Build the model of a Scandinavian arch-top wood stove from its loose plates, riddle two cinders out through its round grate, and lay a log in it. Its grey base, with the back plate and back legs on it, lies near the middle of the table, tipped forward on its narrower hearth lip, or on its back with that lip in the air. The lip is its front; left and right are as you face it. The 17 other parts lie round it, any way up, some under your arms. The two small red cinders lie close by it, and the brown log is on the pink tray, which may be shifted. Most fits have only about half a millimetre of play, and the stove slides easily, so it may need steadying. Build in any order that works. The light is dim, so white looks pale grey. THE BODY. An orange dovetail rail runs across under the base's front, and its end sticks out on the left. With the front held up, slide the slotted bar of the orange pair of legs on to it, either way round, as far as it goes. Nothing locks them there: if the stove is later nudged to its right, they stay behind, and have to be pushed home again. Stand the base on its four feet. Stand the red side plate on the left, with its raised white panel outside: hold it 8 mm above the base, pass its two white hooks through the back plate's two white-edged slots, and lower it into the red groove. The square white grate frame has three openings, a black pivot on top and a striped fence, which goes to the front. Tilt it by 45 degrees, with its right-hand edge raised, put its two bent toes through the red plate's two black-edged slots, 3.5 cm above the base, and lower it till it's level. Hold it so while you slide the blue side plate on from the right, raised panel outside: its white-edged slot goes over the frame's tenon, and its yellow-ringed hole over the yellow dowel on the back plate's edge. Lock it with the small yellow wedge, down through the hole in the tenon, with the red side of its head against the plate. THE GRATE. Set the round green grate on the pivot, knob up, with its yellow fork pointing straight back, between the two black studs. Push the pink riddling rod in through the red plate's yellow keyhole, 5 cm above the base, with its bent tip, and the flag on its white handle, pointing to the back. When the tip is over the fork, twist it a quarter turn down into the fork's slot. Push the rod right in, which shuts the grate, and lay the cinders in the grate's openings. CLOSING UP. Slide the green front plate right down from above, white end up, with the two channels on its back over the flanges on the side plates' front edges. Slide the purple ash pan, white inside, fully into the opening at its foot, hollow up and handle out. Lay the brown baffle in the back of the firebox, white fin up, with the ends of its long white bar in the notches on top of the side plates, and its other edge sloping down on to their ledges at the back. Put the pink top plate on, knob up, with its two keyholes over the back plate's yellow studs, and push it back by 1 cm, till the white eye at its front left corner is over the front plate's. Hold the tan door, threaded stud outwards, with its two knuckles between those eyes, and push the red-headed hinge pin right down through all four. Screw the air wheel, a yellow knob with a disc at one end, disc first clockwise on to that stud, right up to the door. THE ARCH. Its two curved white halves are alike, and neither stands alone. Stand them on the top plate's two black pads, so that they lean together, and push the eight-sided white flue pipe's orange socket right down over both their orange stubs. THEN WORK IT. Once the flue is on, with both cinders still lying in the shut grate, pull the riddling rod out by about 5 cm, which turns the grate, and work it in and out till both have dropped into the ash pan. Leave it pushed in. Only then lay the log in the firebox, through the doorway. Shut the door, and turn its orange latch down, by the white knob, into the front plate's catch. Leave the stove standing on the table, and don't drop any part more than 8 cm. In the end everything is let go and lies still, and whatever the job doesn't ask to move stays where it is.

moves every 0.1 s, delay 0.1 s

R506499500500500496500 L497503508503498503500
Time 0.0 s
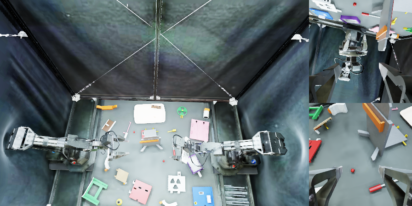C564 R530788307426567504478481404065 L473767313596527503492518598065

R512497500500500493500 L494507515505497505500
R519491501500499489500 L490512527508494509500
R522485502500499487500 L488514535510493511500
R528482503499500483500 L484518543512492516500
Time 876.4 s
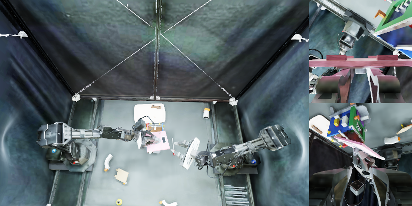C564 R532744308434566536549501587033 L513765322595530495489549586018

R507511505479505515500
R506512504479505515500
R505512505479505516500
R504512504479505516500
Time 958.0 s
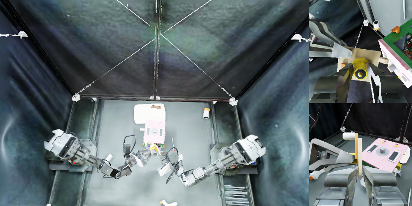C564 R508759303439539569422483440007 L506764308580514558457581540021

R501500500500500500510 L500505498
R502504500
R503504500
R504505500497501499500
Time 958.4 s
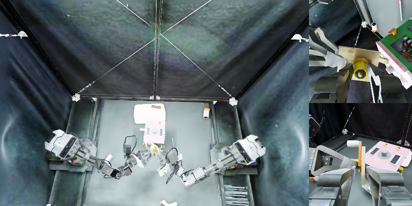C564 R507757303437536569423484438018 L507766308580515558455580540021

R504505500497501499500
R504505500497501499500
R505505500498502499500
R505505500498502498500
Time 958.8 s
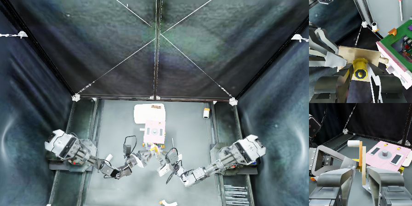C564 R507757303437536568423483438018 L507766308580515558456580541021

R505506500498502498500
R504506500498501498500
R504506500498501498500
R504506500498501498500
R504506500498501498500
R505505500498501498500
R505506500498502498500
R505505500498502498500
R505505500498501498500
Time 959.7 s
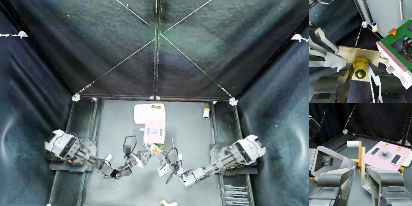C564 R507757303437536569423483438018 L507766308580515558456580541021

R504506500498501498500
R504506500497501498500
R504506500497501498500
R504506500498501498500
R505505500498502498500
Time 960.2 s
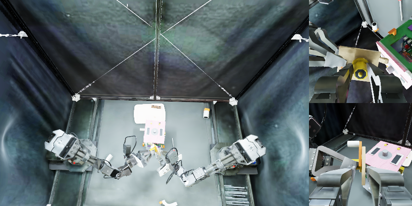C564 R507757303437536568423483438018 L507766308580515558456580541021

R505506500498502498500
R505505500498502498500
R504506500498501498500
R504506500498501498500
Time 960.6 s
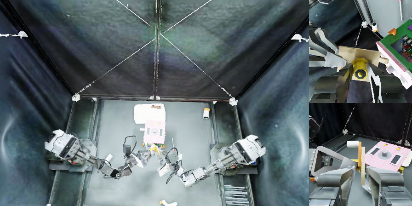C564 R507757303437536569423483438018 L507766308580515558456580541021

R504506500497501498500
R504506500498501498500
R505506500498501498500
R505506500498502498500
R507509501497503497500
R508511501496503496500
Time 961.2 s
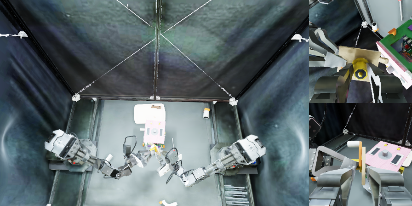C564 R507757303437536569423483439018 L507766308580515558456580541021

R508512500495503496500
R507510501496503497500
R505507500497502498500
R505507500498502498500
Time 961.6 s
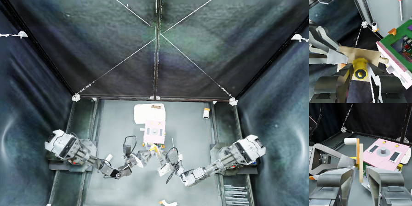C564 R508759303438538569422483440018 L507766308580515558456580541021

R505507500498501498500
R503503500499500499500
R501501500500500499500
R502502501
R503504501
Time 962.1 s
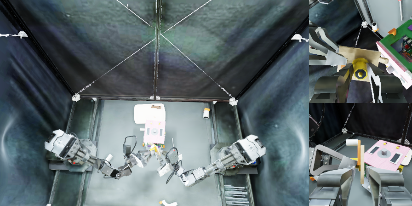C564 R507758303437537569423483439018 L507766308580515558456580541021

R503504500
R504504500
R504504500
R504505500
R504504500
R504504500
R504505501
R504504500
R504504500
R503504500
R504504500
R507502496
R511500492
R516496485
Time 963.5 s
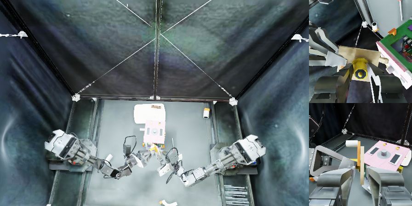C564 R508757303438536569422483439018 L507766308580515558456580541021

R520492479
R521496480500495498512
R520501485503491497512
R516510494507485495507
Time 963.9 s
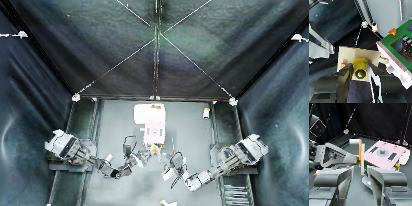C564 R512754297435535568425484436026 L507766308580515558456580541021

R513517498510480494500
R512520502511478493500 L500500499496500499490
R511523504512477492500 L499500499492500497490
R512525507512478491500 L498500499486499496490
